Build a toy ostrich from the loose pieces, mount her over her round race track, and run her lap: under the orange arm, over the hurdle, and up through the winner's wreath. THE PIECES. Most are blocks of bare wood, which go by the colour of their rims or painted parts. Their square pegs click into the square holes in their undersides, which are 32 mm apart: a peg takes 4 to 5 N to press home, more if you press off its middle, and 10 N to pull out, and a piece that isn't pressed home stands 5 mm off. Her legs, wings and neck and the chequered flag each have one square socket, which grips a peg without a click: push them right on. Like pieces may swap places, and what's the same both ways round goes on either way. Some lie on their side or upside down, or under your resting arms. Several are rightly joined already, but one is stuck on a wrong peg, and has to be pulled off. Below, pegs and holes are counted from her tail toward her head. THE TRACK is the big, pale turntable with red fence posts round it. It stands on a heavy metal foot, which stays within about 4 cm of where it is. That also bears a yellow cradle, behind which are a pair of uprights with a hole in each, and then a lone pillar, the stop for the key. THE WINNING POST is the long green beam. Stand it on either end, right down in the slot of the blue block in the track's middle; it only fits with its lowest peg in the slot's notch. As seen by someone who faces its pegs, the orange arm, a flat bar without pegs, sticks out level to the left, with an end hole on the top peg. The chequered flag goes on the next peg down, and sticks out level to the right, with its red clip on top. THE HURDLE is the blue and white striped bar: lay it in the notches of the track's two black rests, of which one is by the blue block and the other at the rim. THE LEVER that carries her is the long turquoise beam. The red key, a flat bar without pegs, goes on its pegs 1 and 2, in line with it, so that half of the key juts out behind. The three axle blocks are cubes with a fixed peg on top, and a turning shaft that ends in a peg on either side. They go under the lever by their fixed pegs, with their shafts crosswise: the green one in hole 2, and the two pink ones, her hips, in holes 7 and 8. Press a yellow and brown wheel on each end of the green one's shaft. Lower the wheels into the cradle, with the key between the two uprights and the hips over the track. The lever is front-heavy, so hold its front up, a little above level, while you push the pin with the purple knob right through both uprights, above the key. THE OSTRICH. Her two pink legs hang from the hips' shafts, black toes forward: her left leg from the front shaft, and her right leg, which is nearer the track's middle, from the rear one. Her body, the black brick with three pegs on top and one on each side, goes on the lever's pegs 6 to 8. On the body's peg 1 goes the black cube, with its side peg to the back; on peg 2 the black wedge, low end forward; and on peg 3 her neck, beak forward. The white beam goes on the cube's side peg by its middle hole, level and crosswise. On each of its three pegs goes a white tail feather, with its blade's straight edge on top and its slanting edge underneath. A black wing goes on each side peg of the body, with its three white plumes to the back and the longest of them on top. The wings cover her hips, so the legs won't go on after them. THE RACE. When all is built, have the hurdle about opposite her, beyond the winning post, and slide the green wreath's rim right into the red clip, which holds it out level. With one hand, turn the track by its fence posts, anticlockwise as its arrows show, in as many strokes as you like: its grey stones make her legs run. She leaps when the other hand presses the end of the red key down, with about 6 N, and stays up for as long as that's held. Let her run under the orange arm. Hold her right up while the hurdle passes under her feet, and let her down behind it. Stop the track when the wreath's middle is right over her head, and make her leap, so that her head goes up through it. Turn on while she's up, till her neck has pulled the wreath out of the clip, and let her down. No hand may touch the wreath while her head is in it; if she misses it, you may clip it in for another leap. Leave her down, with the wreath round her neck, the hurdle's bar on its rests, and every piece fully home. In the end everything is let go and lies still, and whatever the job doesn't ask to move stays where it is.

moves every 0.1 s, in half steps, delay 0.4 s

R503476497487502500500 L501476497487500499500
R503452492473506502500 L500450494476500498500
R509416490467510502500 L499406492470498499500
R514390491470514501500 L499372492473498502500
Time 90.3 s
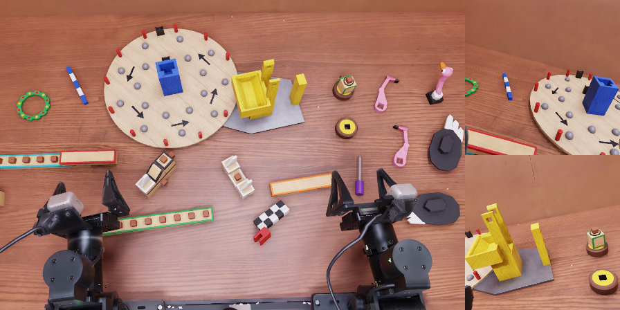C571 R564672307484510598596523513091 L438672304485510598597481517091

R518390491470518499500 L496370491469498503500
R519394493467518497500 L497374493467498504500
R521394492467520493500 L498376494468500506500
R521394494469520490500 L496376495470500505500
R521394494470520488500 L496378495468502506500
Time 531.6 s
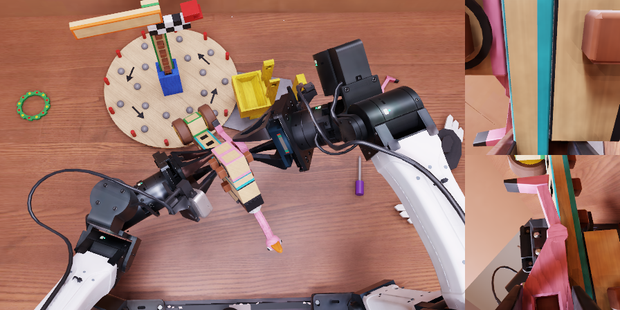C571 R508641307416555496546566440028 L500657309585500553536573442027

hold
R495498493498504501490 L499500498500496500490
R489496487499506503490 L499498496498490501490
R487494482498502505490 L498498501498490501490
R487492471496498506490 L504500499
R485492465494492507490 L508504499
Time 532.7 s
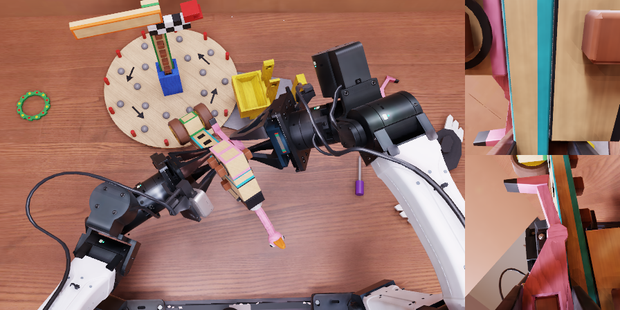C571 R507640308415553497543566439028 L500656310582500557539574444027

R496502482 L503506497
R500504487499500498490 L503506497
R501506491500502496490 L501506497
R501506491 L501506497
R501506491 L501506497
R501506491 L502506495
R501506491 L501506497
R501506491 L501506497
R502504493 L501504497
R500504494 L502504499
R500504496 L502504499
R500504496 L502504499
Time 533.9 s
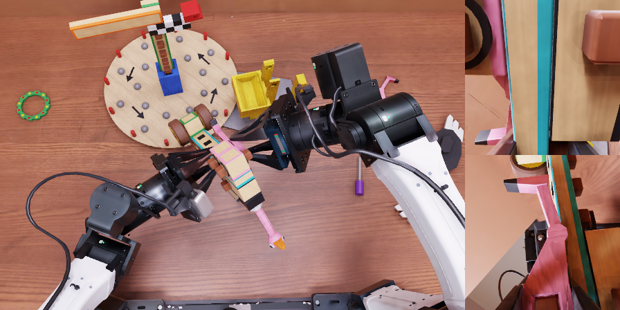C571 R507641307416554498543566438028 L500656309582501557538574444027

R500504496 L502504499
R500504494 L502504499
R500504496 L502504499
R500504496
R500502496
R500502494
R495498491499496503490 L500500500
R491494486498494505490 L501498502
R484488474495488508490 L503498503
R478482464492484514490 L504498505
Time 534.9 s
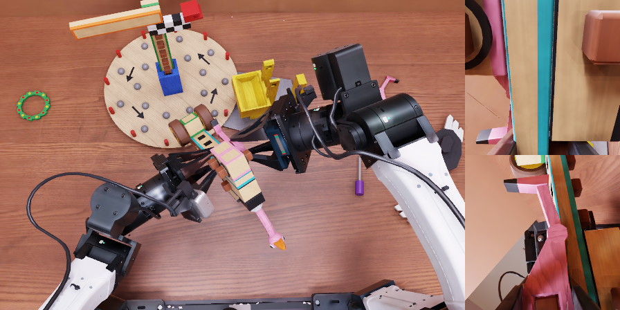C571 R507641307416554499543565438028 L500656309582501557538574444027

R469474452490478519490 L505498507
R464468439488474524490 L506498511498498501490
R472474453490480519490 L505498507
R478480464492484514490 L505498507
R482484470494486513490 L502496506500500500490
R485486476495488510490 L501496504
R485486476495488510490 L501496504
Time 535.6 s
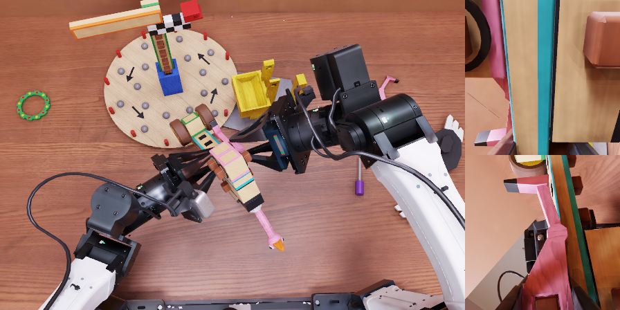C571 R507641307416554498544565438028 L500656309582501557538573444027

R488488479495492508490 L501496502
R490490485497494508490 L501496502
R494494489498496505490 L500496500
R497496493499496503490 L498496501
R499498498499498503490
hold
R499498498
R499498498
hold
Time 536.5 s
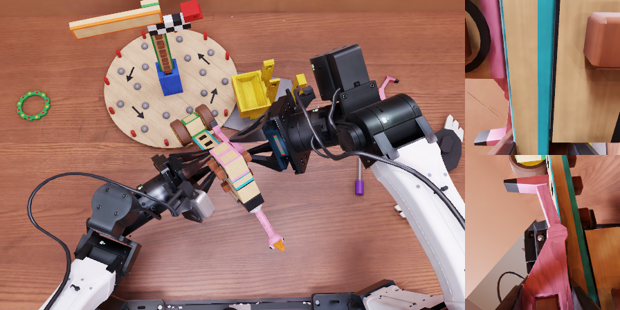C571 R507641307416554498544565438028 L500657309582502558538573444027

R499496498
hold
R499496498
R497496499 L502496499
R497496499 L502496499
R499496498 L500496500
R499496498 L500496500
R497496499
R497496499 L502496499
R499496498501498502531 L502496499
R499496498501498502531
R500498500501500502523 L502494499
R503502507 L499488503506500498490
R503502507 L499488503506500498490
R503502507 L499488503506500498490
R503502507 L499488503
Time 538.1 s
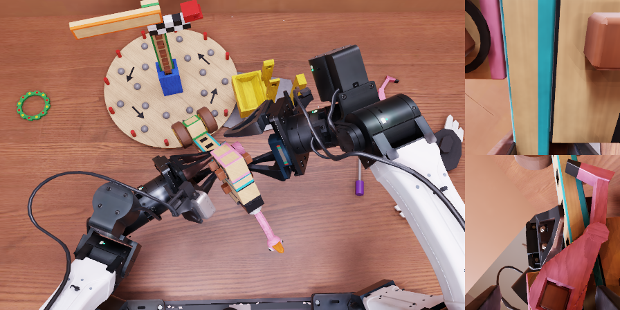C571 R506640306415553496544565438057 L500658309582503557537572442027

R503502507 L499488503
R505502507 L499490503
R505504507 L498490501
R504504505 L500490500
R504504505 L500490500
R504504505 L500490500
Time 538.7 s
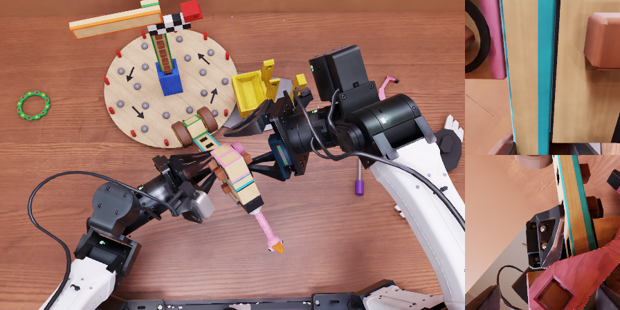C571 R506640306415553496543566438057 L500658309582503557537573442027

R504504505 L500490500
R504504505 L500490500
R504504505 L500490500
R504504505 L500490500
R504504505 L500492500
R504506505 L500494500
R504506505 L500496500
R504506505
R504506505
R504506505
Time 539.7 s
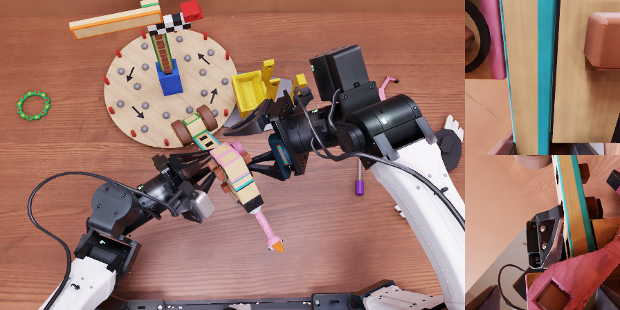C571 R506640306415552496543566438057 L500657309582502557538573443027

R504506505
R504504505
R504504505
R504504505
R504504505
R526490514
R549476522
R558494534511500494500
R552522547523494493500
R551554545524492489500
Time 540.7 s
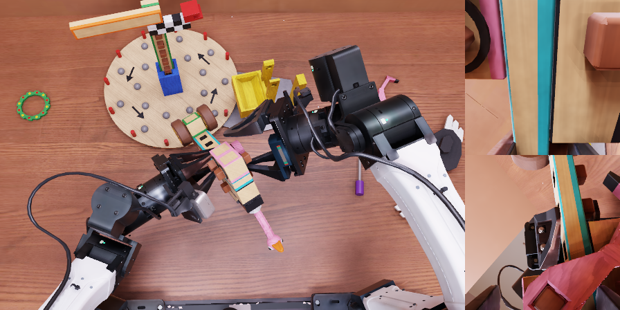C571 R507640305415553495544564437057 L500657309582501557538573444027

R536546533518492491500
R528564530519492488500
R521582533520490484500
R526598540523492481500
R523578534519494482500
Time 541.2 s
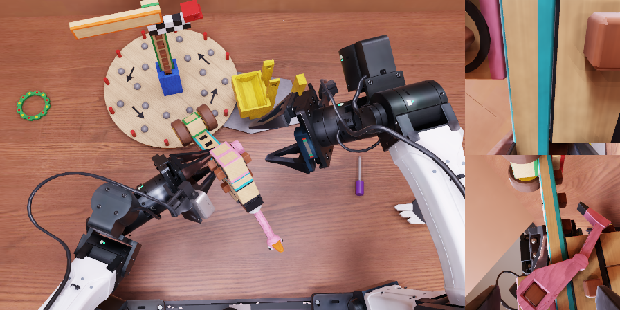C571 R517642310417556499545567441057 L500657309582501557538573444027

R525582533518494480500
R525586538520492480500
R528602541521492477500
R525586533516494479500
R529584532516492479500 L503478497498502494490
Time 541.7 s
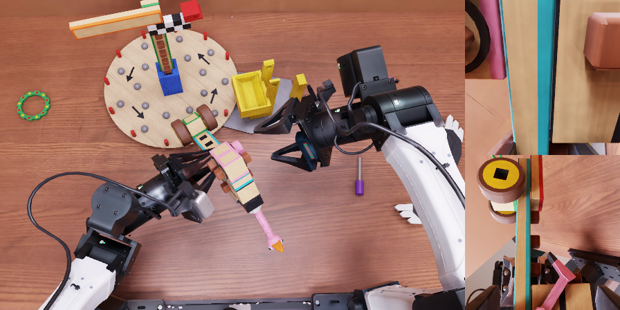C571 R519654314420560502552571453057 L500657309582501557538573444027

R530588536519490478500 L503456492493504488490
R534602539521488475500 L505438490491504482490
R530584527516490479500 L503446490494504485490
R537580525519488476500 L506454487483506483490
R546584525527484470500 L510462486471510481490
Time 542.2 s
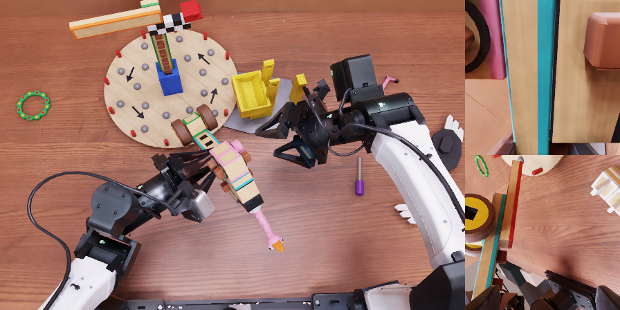C571 R522668320425566506560572466057 L500655309582501557539572442027

R542574521522486473500 L510468486474510482490
R550568513522484468500 L511456483473512478490
R558558512530480465500 L513454478466514477490
R569548508535476461500 L516454475460514474490
R574536502538472458500 L518450474460516472490
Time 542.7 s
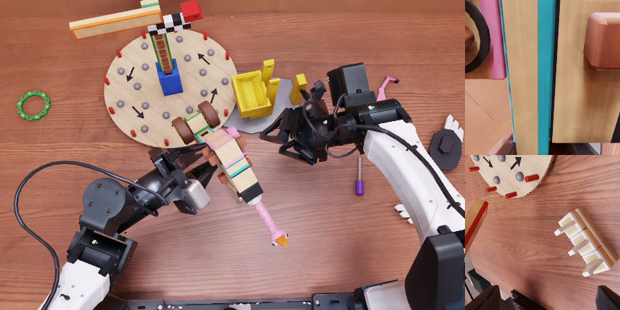C571 R526682323433573510571568482057 L500645309583498556546558433027

R578522498539470457500 L518458474457516471490
R581514495539468455500 L518466474455516472490
R586514489536466452500 L518476474453518473490
R586518485530464450500 L518478474453518473490
R588518484526464450500 L519484476452518473490
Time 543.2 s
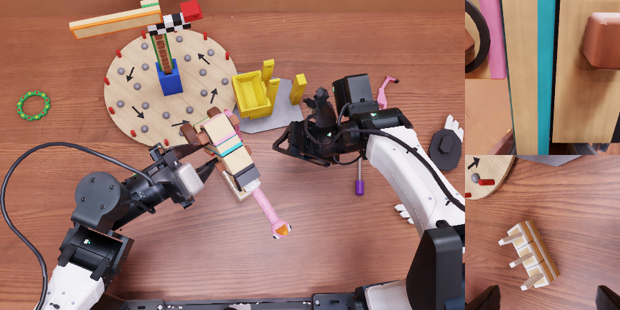C571 R535689323444582515583556503057 L502638308585498553550535421027

R588518484523462448500 L521492475450518474490
R587518482520462450500 L519498478448518477490
R587518480517462449500 L520502480447518477490
R588516479513460448500 L521504481447516477490
R588516478510460447500 L523506483447516477490
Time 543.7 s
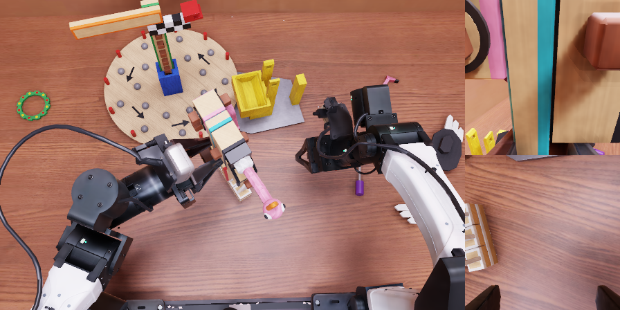C571 R549691320461590522590532530057 L504635305587497548548502413027

R588516478508460448500 L522508483445516480490
R589514475504460447500 L522508483445516480490
R591514474500458449500 L522504483447516479490
R589512475497458448500 L521502481447516479490
R588512473494458449500 L521500481447516479490
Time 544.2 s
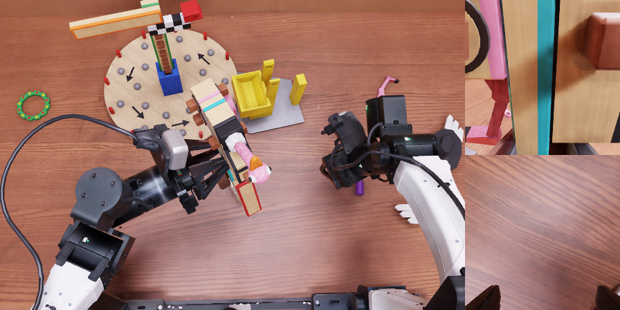C571 R562693316480595524585504553057 L506636304590499544541466415027

R588512473491458448500 L520496480450516480490
R589512471487458449500 L519494478450518480490
R589510471485458450500 L519494478452518480490
R589510471481458449500 L519496478450518480490
R589510471479458450500 L519498478449516483490
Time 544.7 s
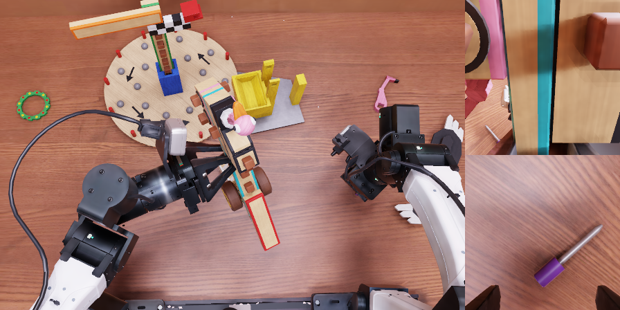C571 R575695312500597522568484572057 L508637303592500539530434431027

R589512471473458452500 L519498478449516483490
R589514471470460454500 L519496478449516483490
R588516471466460455500 L519498478448516486490
R588520467460462457500 L518496478449516485490
R588520462457462459500 L518494478449516485490
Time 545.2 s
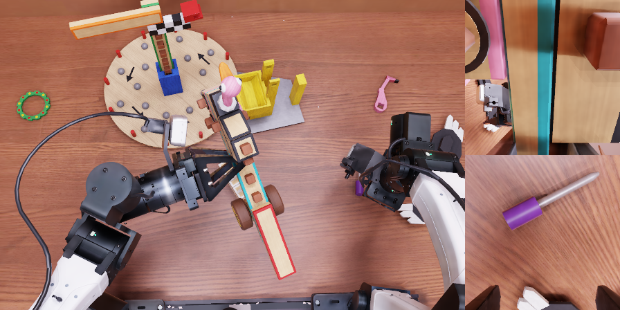C571 R588697308519597516542477588057 L510636301594500534516413453027

R585516466457464461500 L518498478450516487490
R566510471465472468500 L516498481464514490490
R558512474469478475500 L513502482474512493490
R553516476473482478500 L510506486482510496490
R551520477471486481500 L510510486482510498490
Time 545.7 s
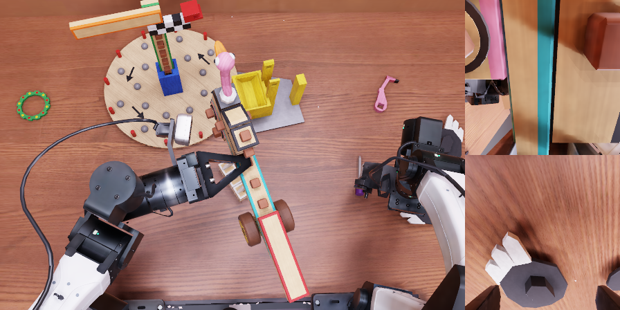C571 R603700303539592506515487598057 L512637299596500528504401487027

R544518475472488483500 L508514488485508499490
R541514478477490485500 L508514488487508500490
R533510479480492486500 L507514489492508501490
R530510484485494489500 L507512489494506500490
R529514487489496489500 L507512489496506501490
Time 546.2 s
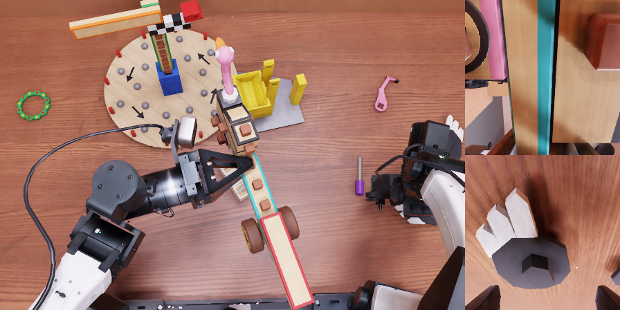C571 R609703302546589501504496600057 L512637299596500526500400499027

R529516487492498490500 L507512489498506501490
R529516485490498491500 L507512489499506503490
R524512485488500492500 L507512489499506503490
R520510484487500494500 L507514489499506503490
R515508484487500494500 L507514489499506503490
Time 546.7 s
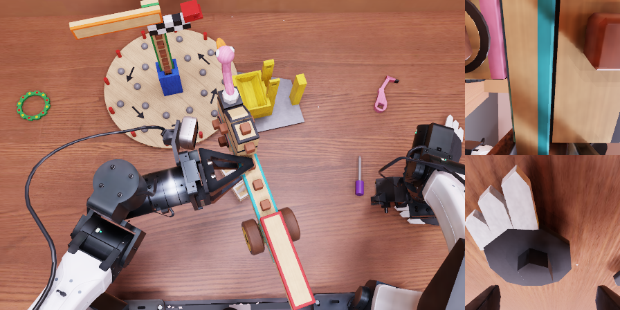C571 R612704302548587503501496600057 L513637298597500526499400502027

R516506485489502493500 L507514489499506503490
R516506485489502493500 L507514489499506503490
R514506486489502493500 L507514489499506503490
R514506486489502493500 L505514490
R516506485489502493500 L503512492
